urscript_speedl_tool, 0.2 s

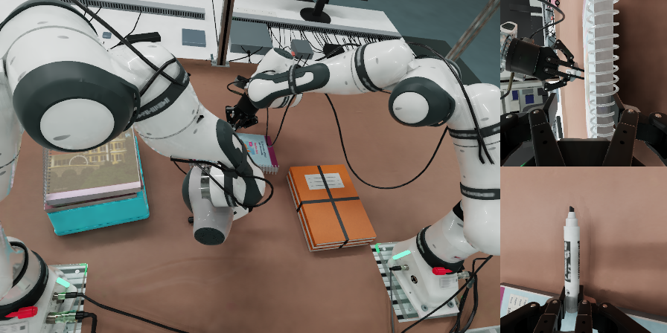R 90 843 824, -31 95 -3, 95 31 4, 16. L 85 773 616, 17 35 92, -2 93 -36, 62. Camera 865, 15 78 61, 98 -18 0

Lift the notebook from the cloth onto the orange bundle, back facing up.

speedl(in_tool([-0.004, -0.001, 0.000, 0.00, 0.02, 0.00]), a=5) # right
rq_move(255) # right
speedl(in_tool([-0.001, 0.006, 0.003, 0.19, -0.49, -0.14]), a=5) # left
rq_move(77) # left
